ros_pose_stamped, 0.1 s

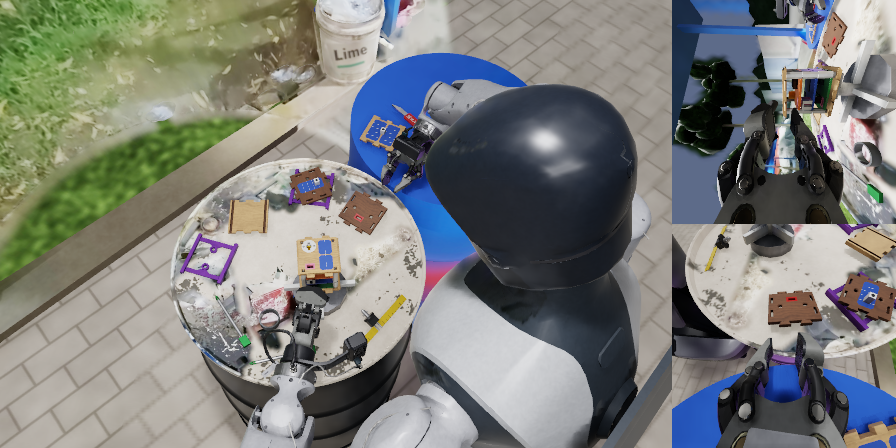R 447 -273 48, -6 88 -48, 100 7 2, 31. L 331 100 174, 54 -84 -1, 0 1 -100, 16. Camera -13 398 1192, 36 -37 -86, -72 -70 0
right_pose: {position: {x: 0.4466, y: -0.2728, z: 0.0476}, orientation: {x: -0.582, y: -0.632, z: -0.353, w: 0.370}}
right_gripper: {position: 0.0315}
left_pose: {position: {x: 0.3315, y: 0.1002, z: 0.1744}, orientation: {x: -0.200, y: 0.680, z: -0.676, w: 0.201}}
left_gripper: {position: 0.0162}

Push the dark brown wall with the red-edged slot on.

right_pose: {position: {x: 0.4455, y: -0.2546, z: 0.0344}, orientation: {x: -0.579, y: -0.636, z: -0.352, w: 0.369}}
right_gripper: {position: 0.0314}
left_pose: {position: {x: 0.3315, y: 0.1002, z: 0.1741}, orientation: {x: -0.200, y: 0.680, z: -0.676, w: 0.201}}
